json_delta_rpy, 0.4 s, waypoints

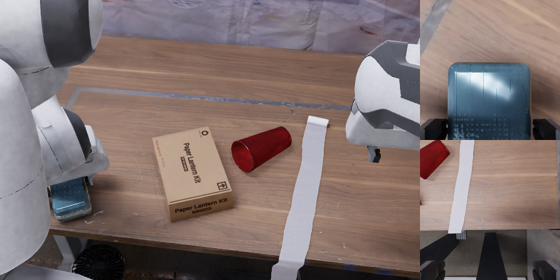R 326 -247 296, -1 0 -100, -2 -100 0, 78. L 387 386 49, 1 -2 -100, 45 -89 2, 78. Camera -180 4 833, 69 8 -72, 12 -99 0

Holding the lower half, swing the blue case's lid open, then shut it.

{"left": {"position": {"x": 1.9, "y": -1.7, "z": -24.1}, "rotation": {"roll": 1.4, "pitch": 0.5, "yaw": -0.1}}}
